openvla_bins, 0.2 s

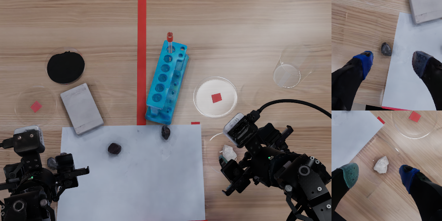R 130 72 828, -38 -16 91, 72 -67 19, 54. L -224 96 826, -11 -28 95, 98 -18 6, 51. Camera 899, 0 -30 -95

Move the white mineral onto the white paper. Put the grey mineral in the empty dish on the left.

129 127 133 125 130 129 147 126 129 131 126 127 125 138
